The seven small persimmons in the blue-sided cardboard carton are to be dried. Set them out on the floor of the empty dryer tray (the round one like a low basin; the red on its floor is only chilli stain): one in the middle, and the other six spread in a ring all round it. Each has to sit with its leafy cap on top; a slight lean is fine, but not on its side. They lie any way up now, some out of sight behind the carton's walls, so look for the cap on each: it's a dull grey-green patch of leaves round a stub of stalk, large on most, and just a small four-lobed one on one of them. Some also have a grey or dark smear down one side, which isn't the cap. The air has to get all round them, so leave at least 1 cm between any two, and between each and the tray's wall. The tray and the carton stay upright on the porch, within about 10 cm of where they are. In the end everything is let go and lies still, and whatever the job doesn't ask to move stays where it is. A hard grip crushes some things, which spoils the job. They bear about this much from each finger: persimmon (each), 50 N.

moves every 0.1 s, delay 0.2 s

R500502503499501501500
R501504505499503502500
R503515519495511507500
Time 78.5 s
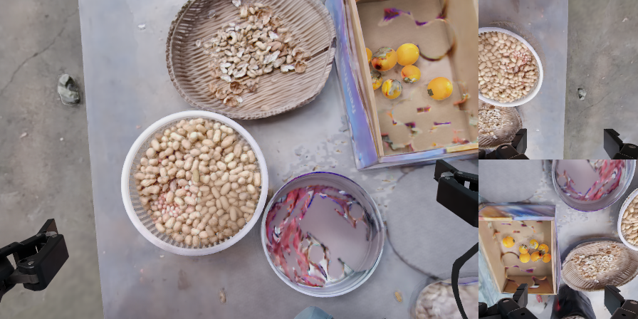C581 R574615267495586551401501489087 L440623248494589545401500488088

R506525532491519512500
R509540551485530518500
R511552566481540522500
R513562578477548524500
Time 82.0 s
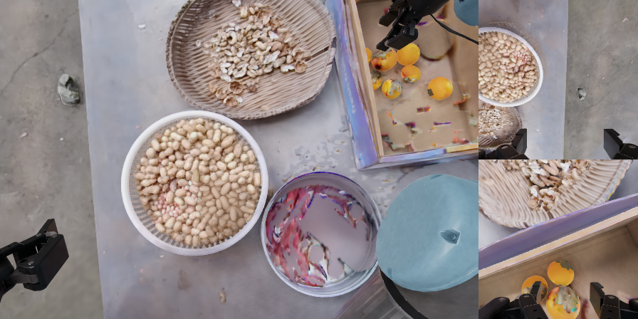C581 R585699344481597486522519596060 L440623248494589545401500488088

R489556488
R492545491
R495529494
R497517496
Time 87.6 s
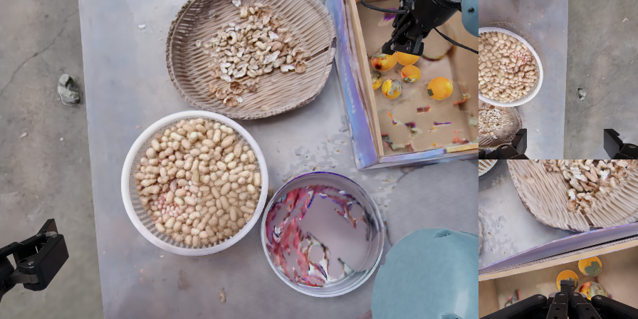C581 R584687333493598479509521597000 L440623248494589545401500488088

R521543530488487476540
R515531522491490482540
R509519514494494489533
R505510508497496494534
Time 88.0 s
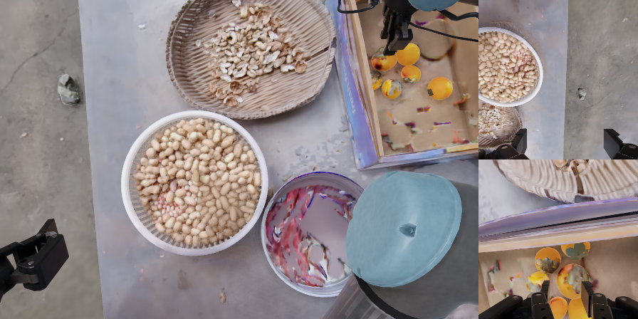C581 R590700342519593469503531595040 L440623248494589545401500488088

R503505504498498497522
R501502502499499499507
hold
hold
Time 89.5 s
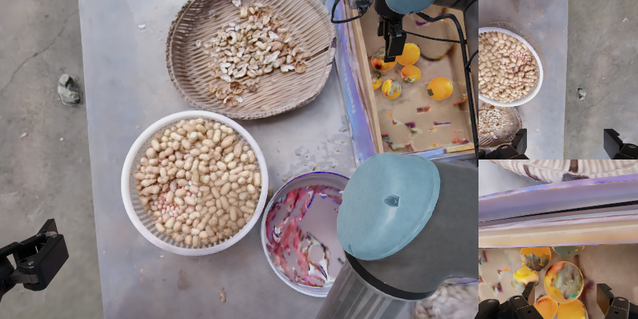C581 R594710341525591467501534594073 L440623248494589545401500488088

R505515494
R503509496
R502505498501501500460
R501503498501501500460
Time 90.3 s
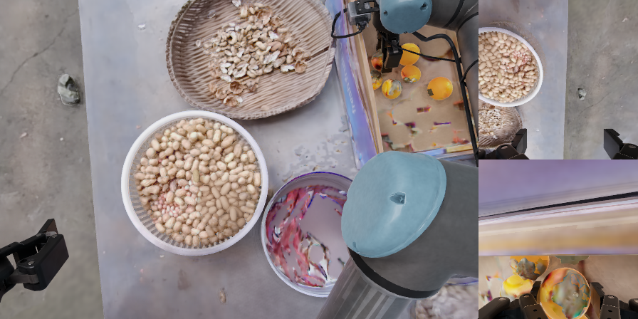C581 R596716339525591467502534594051 L440623248494589545401500488088

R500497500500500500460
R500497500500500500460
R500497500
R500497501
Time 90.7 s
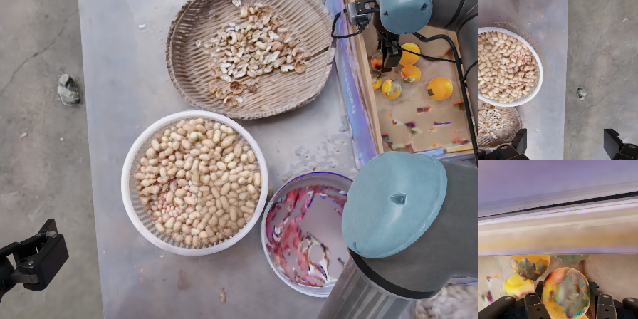C581 R596716339525591467502534594051 L440623248494589545401500488088

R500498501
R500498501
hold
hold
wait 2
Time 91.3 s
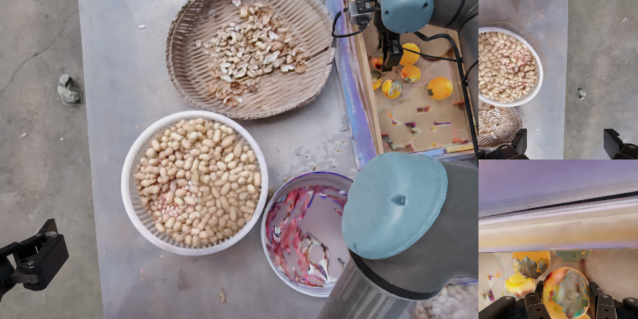C581 R596715339525591467502534594051 L440623248494589545401500488088

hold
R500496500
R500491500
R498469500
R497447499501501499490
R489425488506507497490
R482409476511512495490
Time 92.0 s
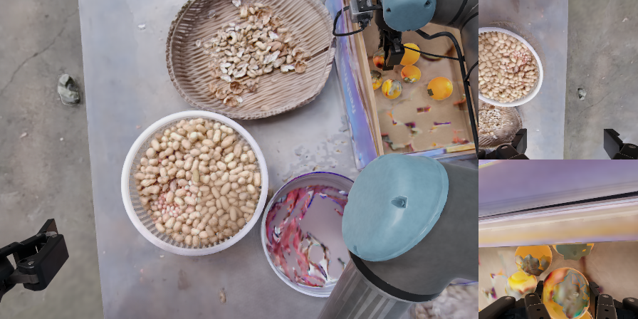C581 R596711339525591467502533594051 L440623248494589545401500488088

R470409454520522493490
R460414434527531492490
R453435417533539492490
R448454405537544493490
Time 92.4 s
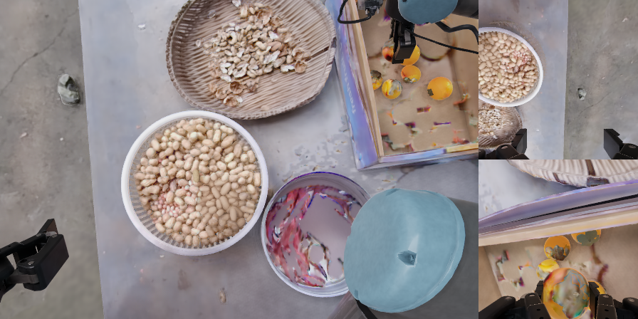C581 R591690332526593474515522596051 L440623248494589545401500488088

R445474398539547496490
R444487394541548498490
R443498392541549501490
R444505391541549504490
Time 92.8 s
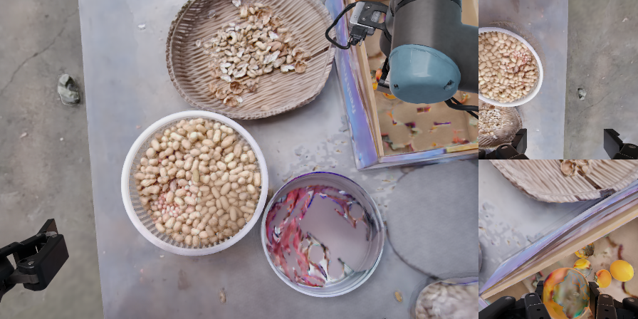C581 R578678310526596495550491586051 L440623248494589545401500488088

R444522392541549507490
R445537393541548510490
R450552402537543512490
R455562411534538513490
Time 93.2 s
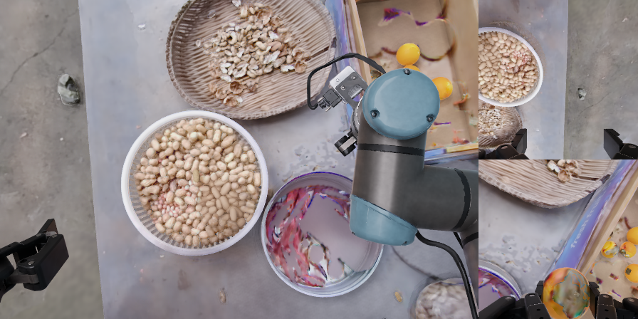C581 R564680284526595518580468551051 L440623248494589545401500488088

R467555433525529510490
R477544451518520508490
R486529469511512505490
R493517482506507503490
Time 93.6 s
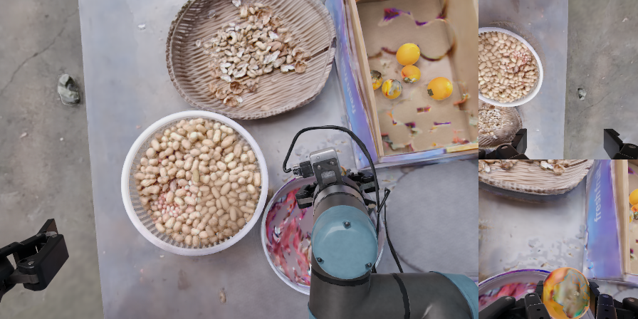C581 R554693265526590535593467516051 L440623248494589545401500488088

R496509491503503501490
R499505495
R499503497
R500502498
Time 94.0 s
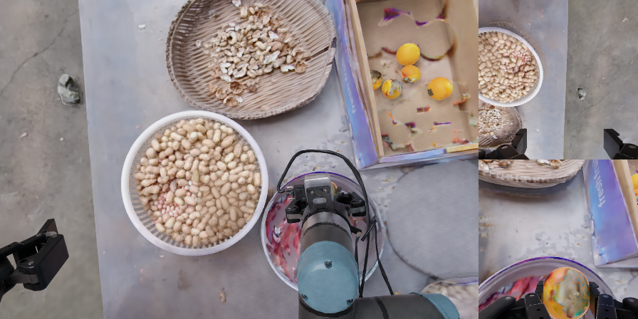C581 R552697261526589539595469509051 L440623248494589545401500488088

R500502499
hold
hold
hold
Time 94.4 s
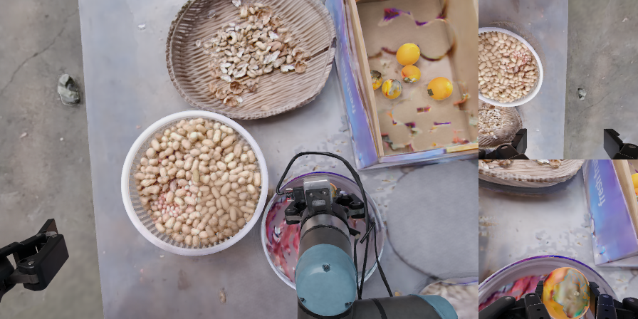C581 R552697261526588539594469509051 L440623248494589545401500488088

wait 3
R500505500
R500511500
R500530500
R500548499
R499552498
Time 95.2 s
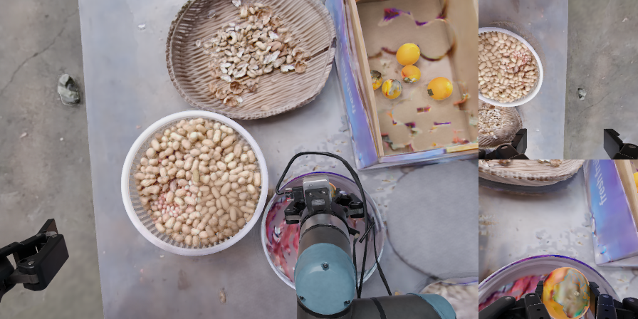C581 R552699261526588539594468509051 L440623248494589545401500488088

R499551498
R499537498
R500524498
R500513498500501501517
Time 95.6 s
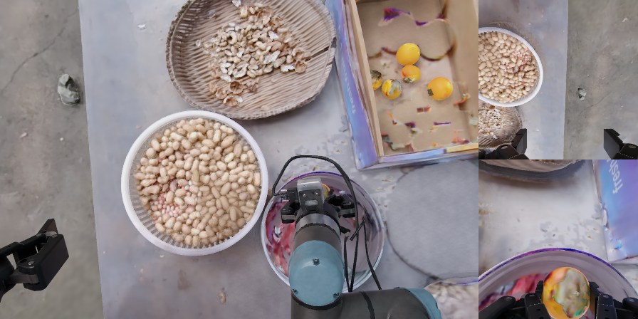C581 R552711261526589539594468509051 L440623248494589545401500488088

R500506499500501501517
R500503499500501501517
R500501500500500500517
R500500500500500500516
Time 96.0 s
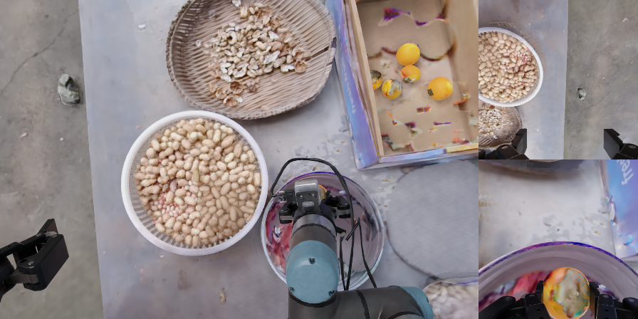C581 R552714261526589539595469509052 L440623248494589545401500488088

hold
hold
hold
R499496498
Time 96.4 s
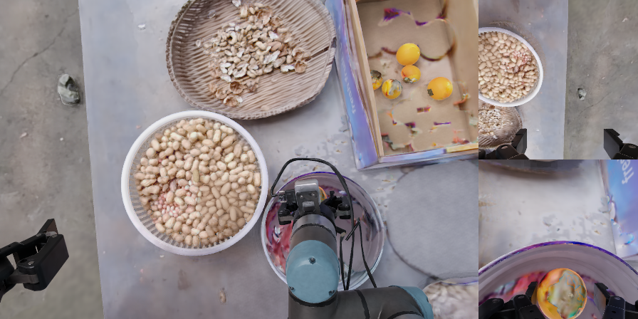C581 R552714261525589539595469509068 L440623248494589545401500488088

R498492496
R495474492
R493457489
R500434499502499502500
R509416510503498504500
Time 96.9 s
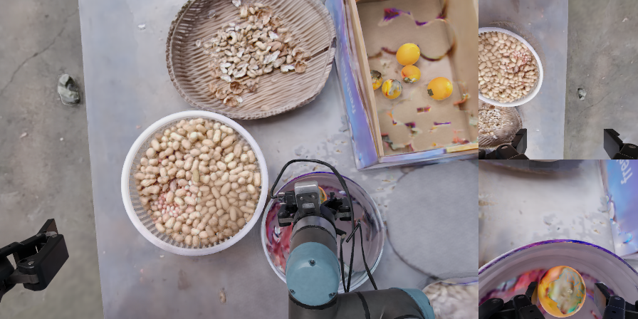C581 R551711259525589538595469509068 L440623248494589545401500488088

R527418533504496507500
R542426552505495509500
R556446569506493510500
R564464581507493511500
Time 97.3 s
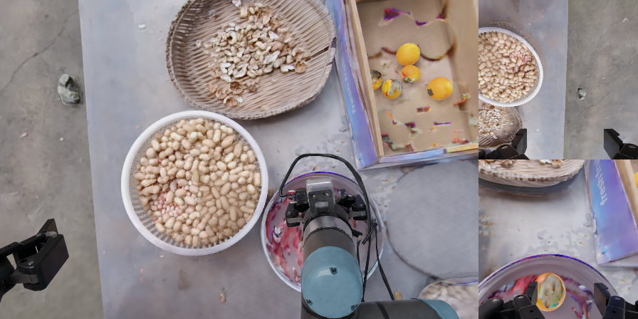C581 R554693263521589541596473510068 L440623248494589545401500488088

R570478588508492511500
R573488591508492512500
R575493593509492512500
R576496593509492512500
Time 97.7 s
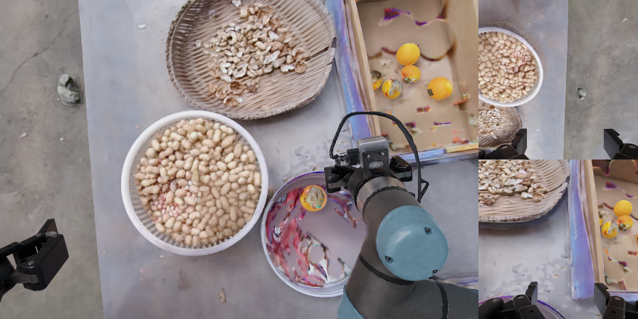C581 R569685283510588546597481515068 L440623248494589545401500488088

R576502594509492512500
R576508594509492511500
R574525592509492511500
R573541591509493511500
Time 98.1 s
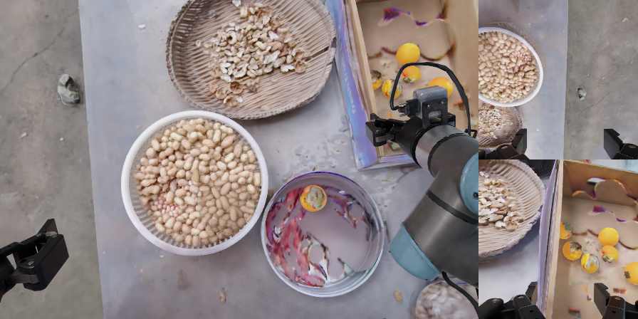C581 R587685305498585552597490520068 L440623248494589545401500488088

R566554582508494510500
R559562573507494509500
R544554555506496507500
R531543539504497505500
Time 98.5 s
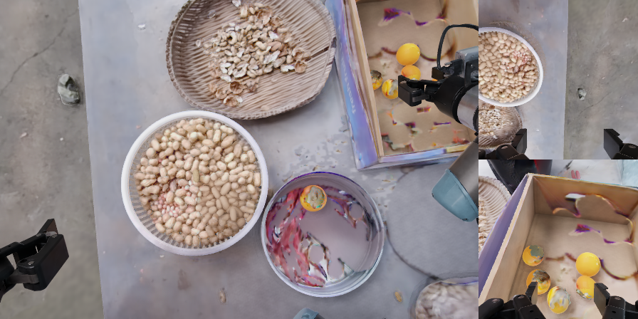C581 R604694326487581558597497526068 L440623248494589545401500488088

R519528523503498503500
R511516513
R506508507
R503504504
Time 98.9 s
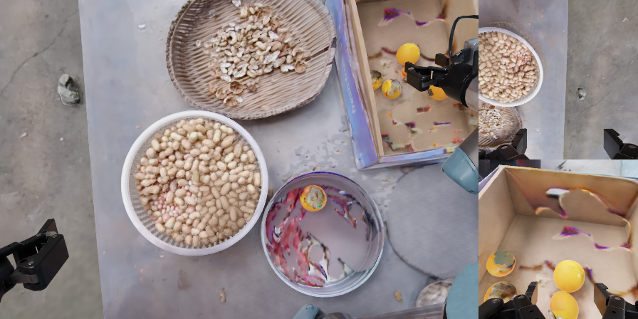C581 R611704335482578560596500528068 L440623248494589545401500488088

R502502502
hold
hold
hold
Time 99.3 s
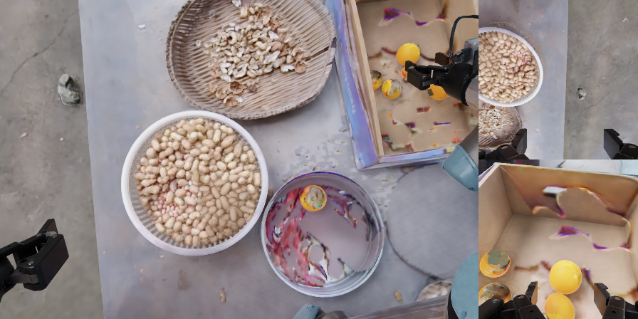C581 R611705336482578560596500528068 L440623248494589545401500488088

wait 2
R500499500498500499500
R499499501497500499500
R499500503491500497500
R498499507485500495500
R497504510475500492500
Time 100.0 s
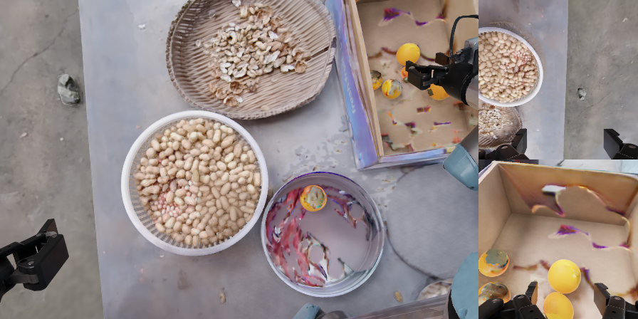C581 R612705336482579559596500528068 L440623248494589545401500488088

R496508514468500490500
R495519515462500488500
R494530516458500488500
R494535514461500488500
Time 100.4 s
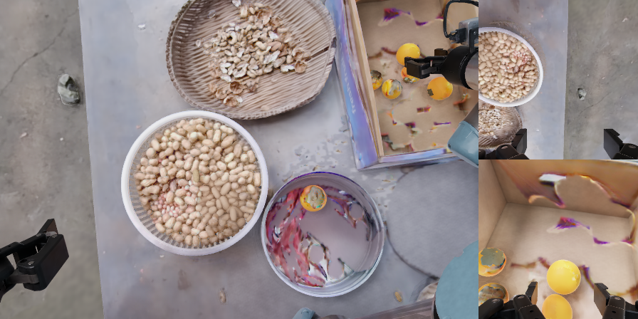C581 R611707339488591541596500528068 L440623248494589545401500488088

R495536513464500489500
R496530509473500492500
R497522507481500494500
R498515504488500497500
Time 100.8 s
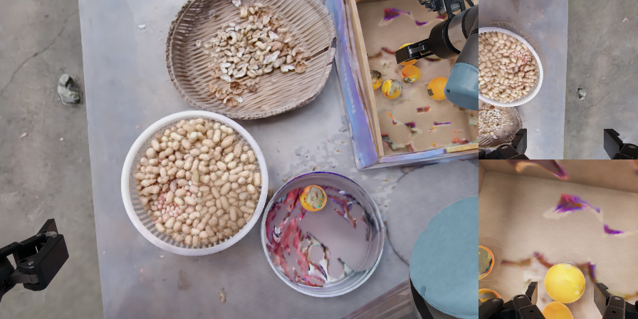C581 R610715342497599510596500528068 L440623248494589545401500488088

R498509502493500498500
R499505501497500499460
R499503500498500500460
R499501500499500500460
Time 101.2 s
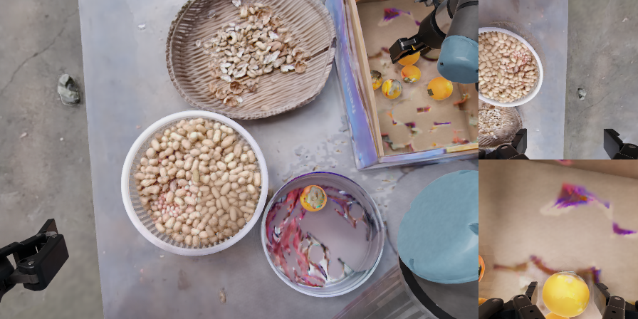C581 R610718343500600500596500528068 L440623248494589545401500488088

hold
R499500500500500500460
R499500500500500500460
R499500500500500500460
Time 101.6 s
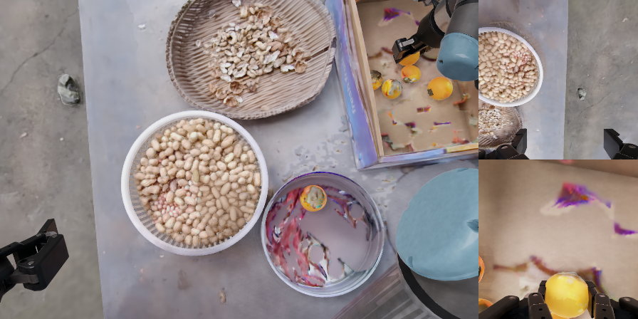C581 R610718343500600499596500528046 L440623248494589545401500488088

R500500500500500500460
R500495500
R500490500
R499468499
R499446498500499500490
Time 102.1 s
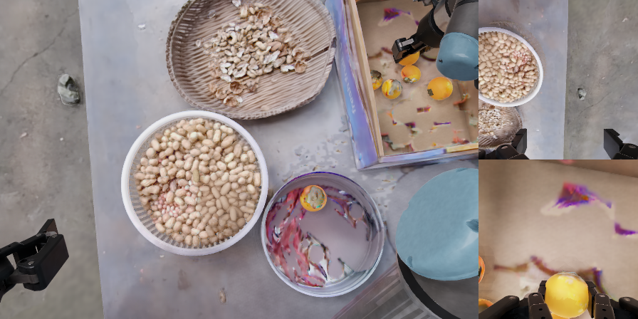C581 R610718343500600499596500528046 L440623248494589545401500488088

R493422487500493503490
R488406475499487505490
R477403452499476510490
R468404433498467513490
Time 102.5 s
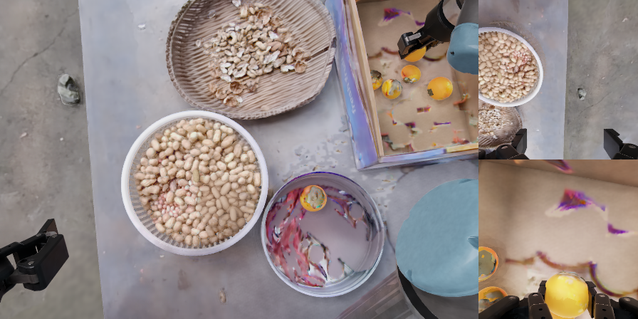C581 R608705342499600498595502531046 L440623248494589545401500488088

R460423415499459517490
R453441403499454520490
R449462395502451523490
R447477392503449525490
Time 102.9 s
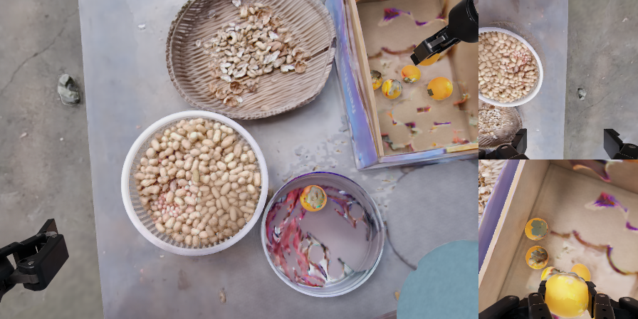C581 R601684325488599495582513556046 L440623248494589545401500488088

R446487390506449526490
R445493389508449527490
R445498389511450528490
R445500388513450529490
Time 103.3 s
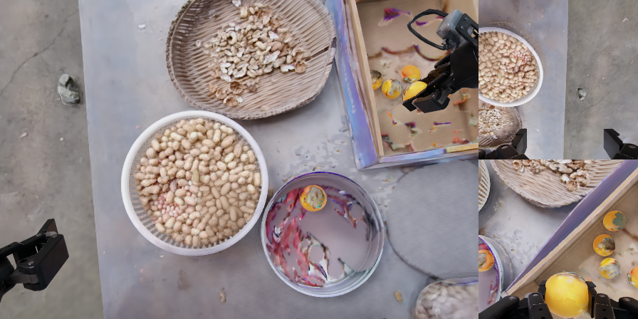C581 R588678299471595488547525585046 L440623248494589545401500488088

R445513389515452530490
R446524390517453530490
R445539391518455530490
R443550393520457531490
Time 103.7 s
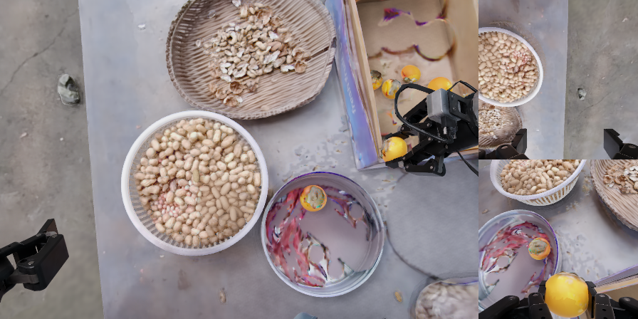C581 R575680272455588482502521598046 L440623248494589545401500488088

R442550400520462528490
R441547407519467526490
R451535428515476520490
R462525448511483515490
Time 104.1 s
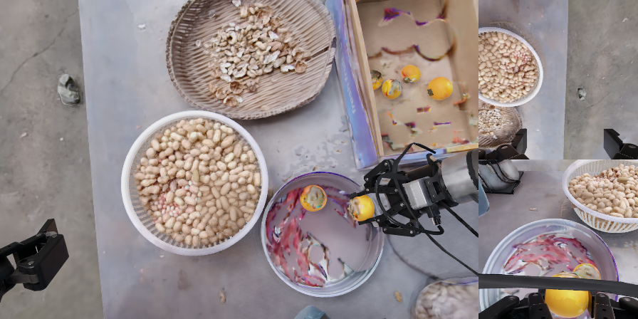C581 R561691247442578477465502594045 L440623248494589545401500488088

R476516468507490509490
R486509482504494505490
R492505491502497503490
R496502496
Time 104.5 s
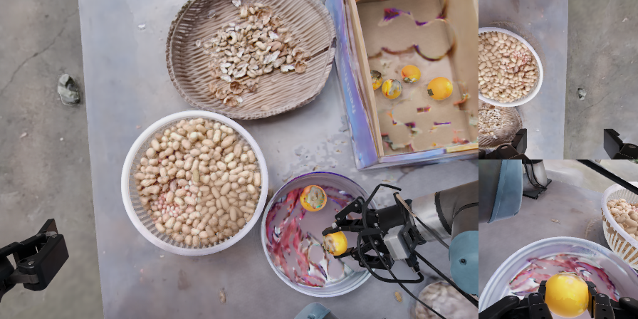C581 R553697235436573475453489588045 L440623248494589545401500488088

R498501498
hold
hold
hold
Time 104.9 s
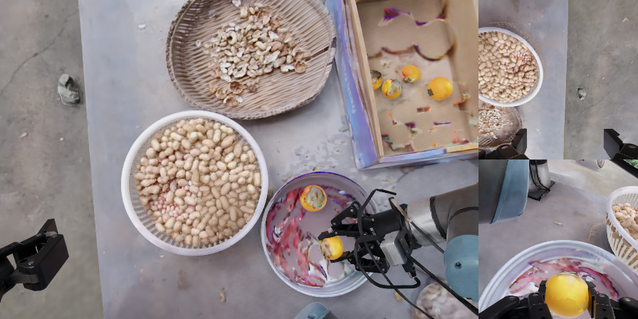C581 R552697234436572475452488587045 L440623248494589545401500488088

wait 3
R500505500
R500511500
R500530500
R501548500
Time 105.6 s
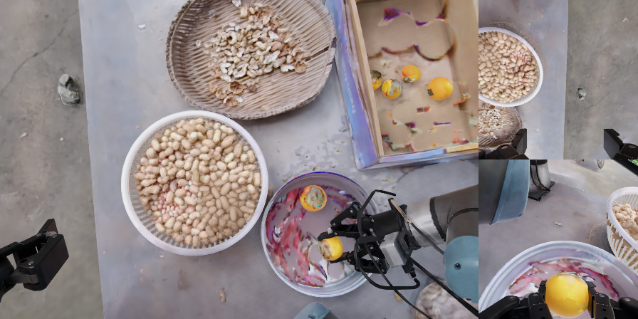C581 R552698234436572475452488587045 L440623248494589545401500488088

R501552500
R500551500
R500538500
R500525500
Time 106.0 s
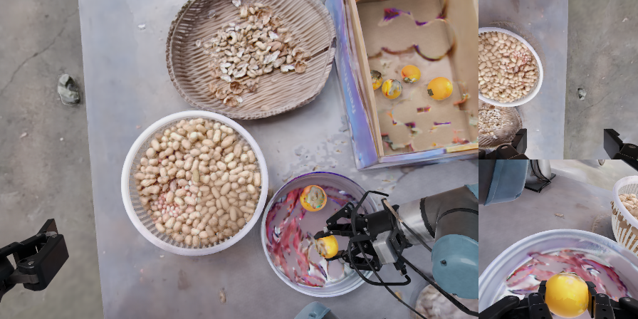C581 R552708234435572475452488587045 L440623248494589545401500488088

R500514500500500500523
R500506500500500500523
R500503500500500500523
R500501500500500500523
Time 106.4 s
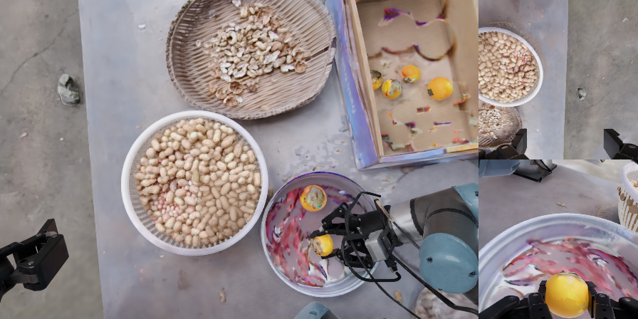C581 R552714234435572475452488587045 L440623248494589545401500488088

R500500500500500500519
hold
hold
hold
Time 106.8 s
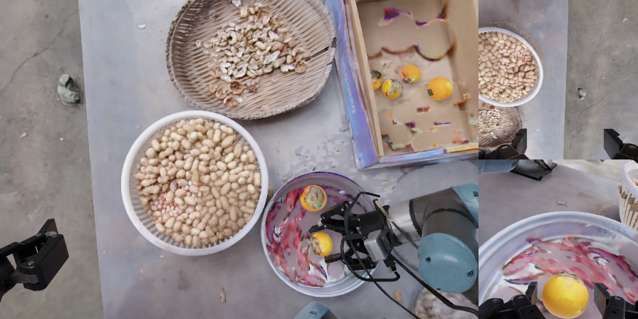C581 R552715234436572475452488587068 L440623248494589545401500488088

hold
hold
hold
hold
